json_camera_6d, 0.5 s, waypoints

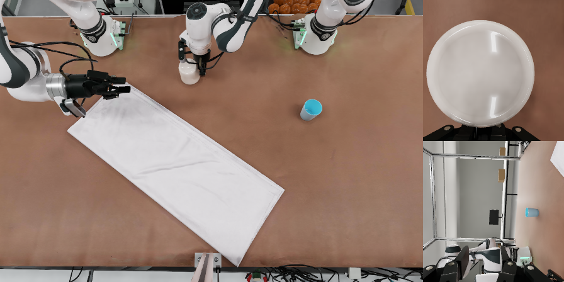R -278 -178 806, 100 -2 0, 1 36 93, 45. L -40 -320 1174, 1 32 95, -3 -95 32, 17. Camera 1047, -1 -32 -95
{"right": {"position": [-0.278, -0.178, 0.806], "rotation": [0.017, 0.933, -0.359, 0.012, 0.359, 0.933], "gripper": 0.045}, "left": {"position": [-0.040, -0.320, 1.174], "rotation": [-0.999, 0.032, 0.003, -0.030, -0.947, 0.321], "gripper": 0.017}}

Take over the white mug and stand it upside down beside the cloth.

{"right": {"position": [-0.278, -0.178, 0.806], "rotation": [0.017, 0.933, -0.360, 0.012, 0.360, 0.933], "gripper": 0.045}, "left": {"position": [-0.040, -0.315, 1.189], "rotation": [-0.999, 0.032, 0.002, -0.029, -0.948, 0.318], "gripper": 0.000}}
